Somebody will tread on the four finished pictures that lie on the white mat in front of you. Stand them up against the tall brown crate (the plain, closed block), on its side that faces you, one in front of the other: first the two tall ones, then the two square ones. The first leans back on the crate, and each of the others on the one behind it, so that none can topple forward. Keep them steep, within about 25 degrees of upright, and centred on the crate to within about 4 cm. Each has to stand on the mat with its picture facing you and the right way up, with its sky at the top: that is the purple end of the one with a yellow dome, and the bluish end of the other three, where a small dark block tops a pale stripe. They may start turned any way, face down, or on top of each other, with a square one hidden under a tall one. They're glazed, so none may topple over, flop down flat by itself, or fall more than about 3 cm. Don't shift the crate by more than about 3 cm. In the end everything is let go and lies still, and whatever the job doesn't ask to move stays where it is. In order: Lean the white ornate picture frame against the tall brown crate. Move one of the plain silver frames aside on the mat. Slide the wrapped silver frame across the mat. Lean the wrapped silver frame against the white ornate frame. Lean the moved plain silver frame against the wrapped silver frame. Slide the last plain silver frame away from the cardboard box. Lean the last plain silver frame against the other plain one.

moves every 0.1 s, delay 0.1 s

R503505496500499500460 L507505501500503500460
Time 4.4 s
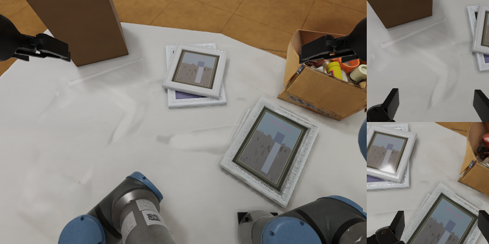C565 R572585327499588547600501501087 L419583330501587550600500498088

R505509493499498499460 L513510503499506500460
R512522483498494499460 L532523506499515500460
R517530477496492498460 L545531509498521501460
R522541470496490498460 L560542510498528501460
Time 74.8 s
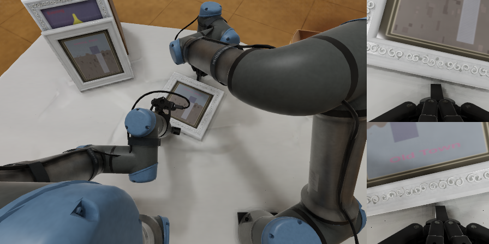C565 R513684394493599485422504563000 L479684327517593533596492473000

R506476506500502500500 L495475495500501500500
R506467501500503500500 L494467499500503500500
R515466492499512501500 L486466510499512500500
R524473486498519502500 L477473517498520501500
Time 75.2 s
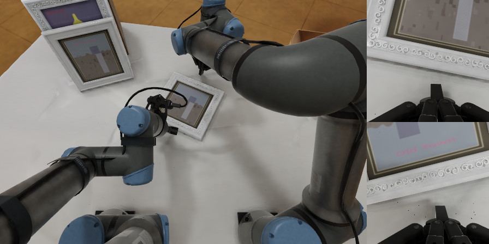C565 R516674395492599485425504566000 L476674325519593532594492468000

R536488471497533503500 L466487532497533503500
R541498461496541504500 L462497541497540504500
R541506445496550505500 L462506557497549505500
R537506437496553506500 L467507565497553506500
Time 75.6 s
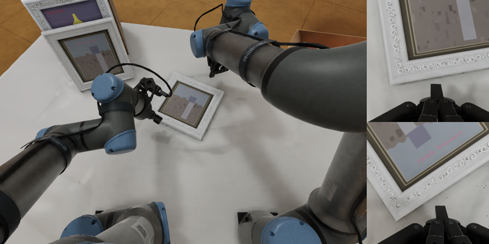C565 R530672382480597487465506593000 L463671340526595517569493428000

R524506428498556507500 L480507574498556507500
R514506426499556508500 L490508575498556508500
R499506431500551507500 L505507569500551507500
R491506437501546506500 L511507562501547506500
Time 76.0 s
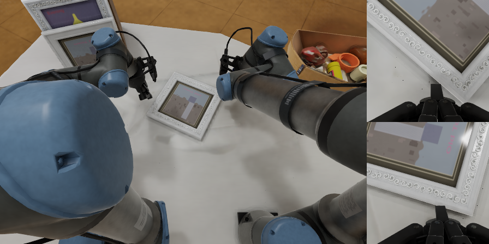C565 R536675355468595504533507594000 L459673367522598497507495400000

R488504457501533504500 L514505541501533504500
R491503471501522503500 L511504528501522503500
R495501490500509501500 L506502510500509501500
R498501495500504500500 L502501505500504501500
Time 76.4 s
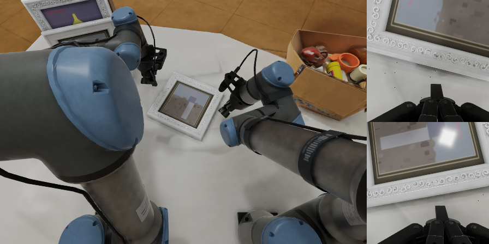C565 R533676342467593516562508578000 L463675379516598492474497403000

hold
hold
hold
hold
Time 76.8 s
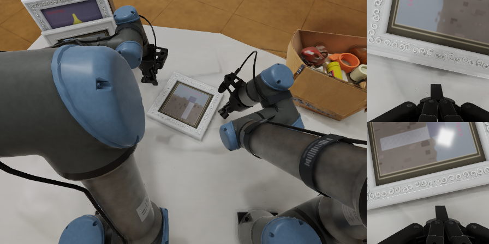C565 R533676342467593516562508578000 L463675379515598492474496404000

R500503499 L500504500
R500506499 L500508500
R500510499 L500511499
R500512499 L500512499
R500508499 L500508499
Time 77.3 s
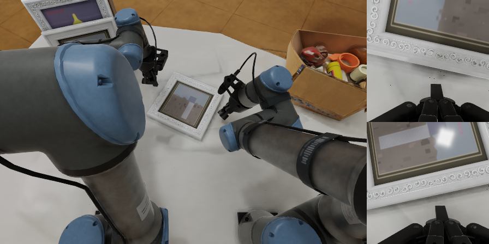C565 R533678342467593516562508578000 L463678379515599492474496404000

R500508499 L500508499
R500509500 L500508499
R500508500 L500508499
R501507499 L500507499
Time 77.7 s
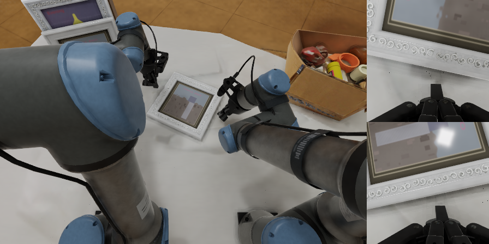C565 R532681342467593516562508578000 L463680379515599492474496404000

R501507499 L500507499
R500509500 L500508499
R499508500 L501507499
R498507501 L502507498
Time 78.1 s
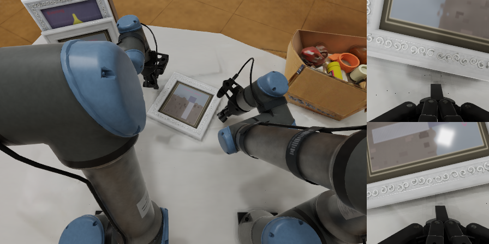C565 R532683342467593516562508578000 L463683379515599492474496404000

R497506501 L504507497
R495506503 L505506496
R493504504 L507505496
R493503504 L507503496
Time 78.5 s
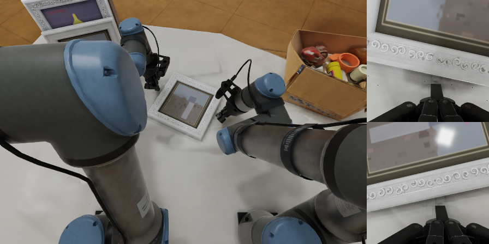C565 R531685343467593516562508578000 L464684378515599492474496404000

R494501503 L507502496
R496501502 L505501497
R497500502 L503500498
R498500501 L502499499
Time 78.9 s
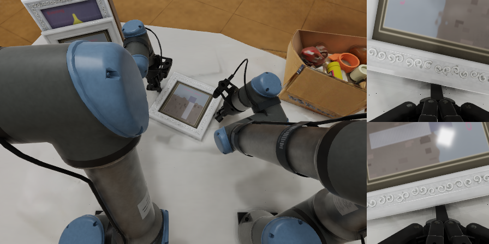C565 R529686344468593516562508578000 L466685377515599492474496404000

R498500501 L502499498
L502499498
L502499498
L502500499
L502500499
L502499499
L502499499
R498495501 L502496498
R498491502 L503492498
R494485504503498500500 L498487498502499498500
R490482507505497499500 L493484499504497497500
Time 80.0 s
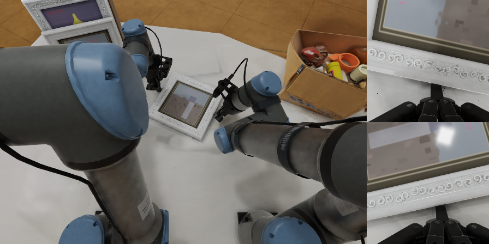C565 R529684344468593516562508578000 L466683377515599492474497403000

R481481512509494497500 L481482497508495495500
R475481515511492495500 L473482497511493494500
R468480520515490495500 L465481496514491494500
R465478521516490495500 L462481496515490494500
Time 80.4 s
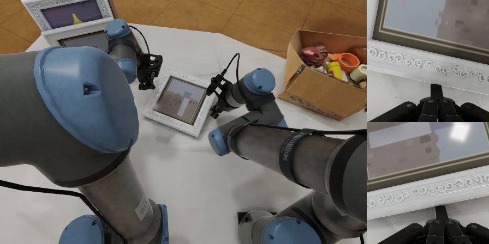C565 R523679347471593524556496583000 L458678376520598504481508402000

R463479522517490495500 L460481495516490494500
R462479522516490495500 L460481495516491494500
R461479522517489496500 L460481496516490495500
R460480522517489497500 L460481496516490495500
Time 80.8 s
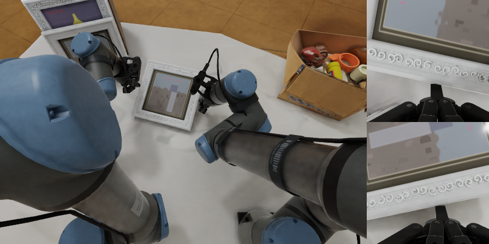C565 R511672355474588539545476586000 L443671375525593526495529404000

R459481522517489497500 L460482495517490496500
R458481523517489498500 L460482495517490496500
R458482522517489498500 L461483495517490497500
R457483522517488499500 L461484495517490497500
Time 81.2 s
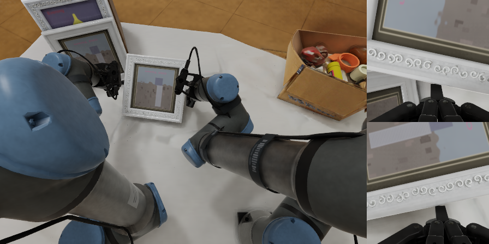C565 R496664364470578555530453583000 L425664373523583551510550414000

R457484521517489499500 L462485495517490498500
R456485521516489500500 L462485496516490498500
R455486520516489500500 L462486496516490499500
R455487520516489501500 L463488495516491499500
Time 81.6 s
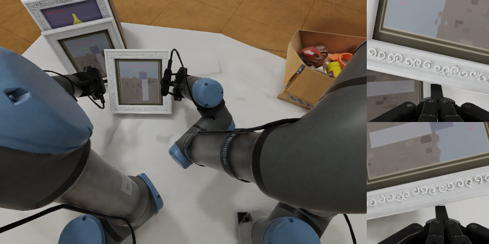C565 R481659372463566565519436575000 L410658372516569570522567429000

R455488520516489501500 L463490495516491500500
R455489519516489502500 L464490496516491501500
R454490519515489502500 L464491496515490501500
R454492518515490503500 L465492496515491501500
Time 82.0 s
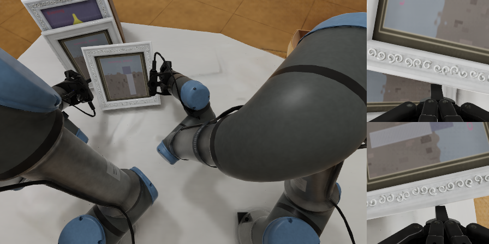C565 R466655380453551572511422562000 L395654370505554584528580447000

R454493519513490503500 L466493498514491501500
R454494519513490503500 L466494500513492502500
R455495521511491503500 L467495505511493502500
R457496523511492503500 L469497509510494502500
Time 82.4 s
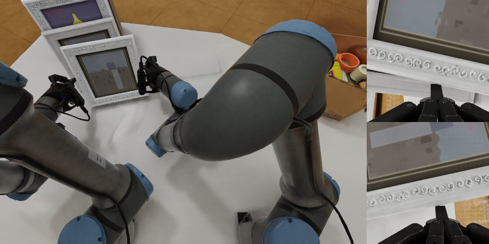C565 R452653387445539574508414551000 L383652370495541591531588463000

R460498525508494502500 L472498515508495502500
R463499525506494502500 L474499518506497502500
R472501521502496501500 L482500520503499501500
R480501518 L489501520
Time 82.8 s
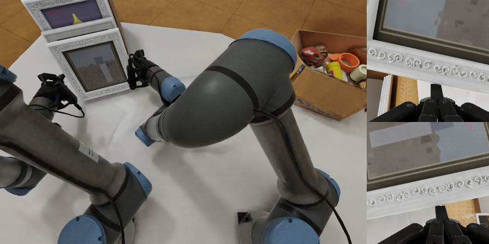C565 R439652397439530573507410543000 L371651375487532594530591473000

R489503513 L497502516
R491503510 L500503513
R494506505 L502505508
R494507502 L503507506
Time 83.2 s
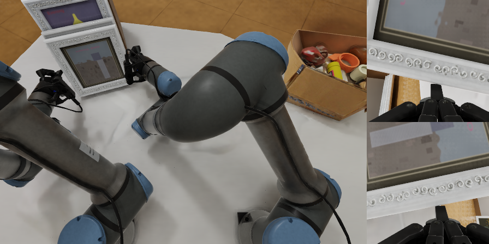C565 R436653402439530573506410543000 L368652380487531594530592474000

R495505499 L504505503
R496502499 L504502502
R496500498 L504499501
R496500498 L504499501
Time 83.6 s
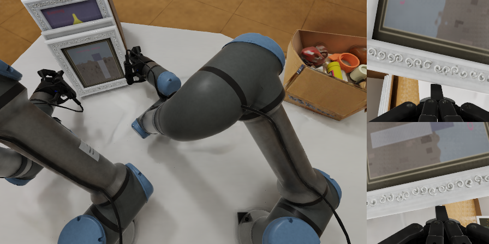C565 R436655403439530573506410543000 L368654381487531594530592474000

R496500498 L505499501
R496500498 L505499501
R496500498 L505499501
R496500498 L504499501
R503500500 L498499499
R509500502 L491499497
R514498498 L489497491
R517494494 L490494486
R516487477 L501486472
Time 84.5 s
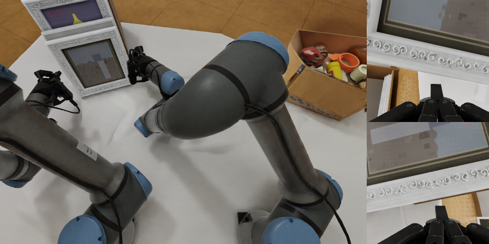C565 R439654402438530572506410543000 L365653378488531594530591473000

R517481465 L509480461
R517480454500500500540 L513480452500500500540
R518484453500500500540 L512484452500500500540
R520488451500500500540 L512488448500500500540
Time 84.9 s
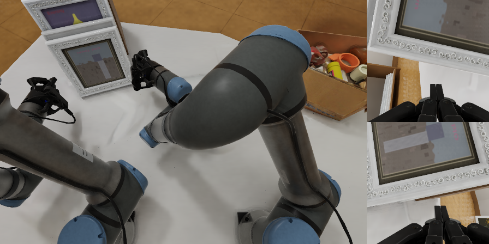C565 R446648387438531572506410543015 L369647363488532594531591473014

R521489449500501501540 L513489445500500500540
R517492460500500501540 L509492457500500500540
R511494472500500500540 L506494471501500501540
R505497489501500500533 L502497488501500501537
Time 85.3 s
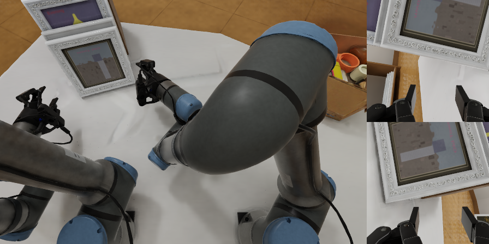C565 R452645373438530572507410543067 L372644347488531594530591473062

R502498495501500500520 L501499494500500500525
R500500500500500500507 L500499500500500500514
hold
hold
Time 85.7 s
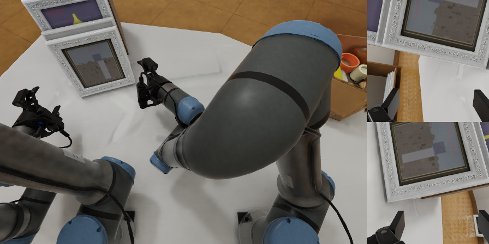C565 R452644371438530572506410543087 L372643345488531594530592474087

hold
hold
hold
hold
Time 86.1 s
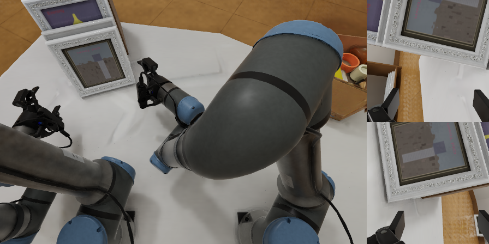C565 R452644371438530573506410543087 L372643345488531594530592474087

hold
hold
hold
hold
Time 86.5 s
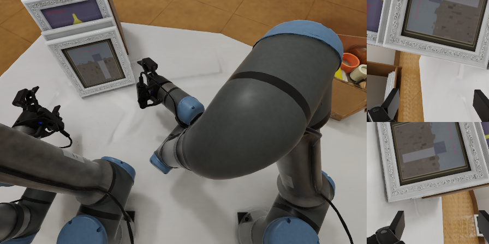C565 R452644371438530572506410543087 L373643345488531594530592474087

hold
hold
hold
hold
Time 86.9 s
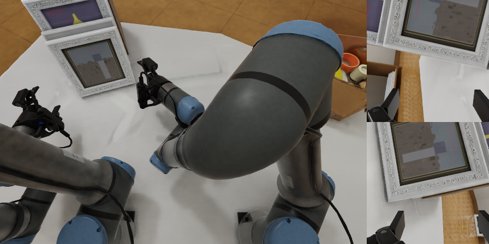C565 R452644371438530572506410543087 L373643345488531594530592474087

done
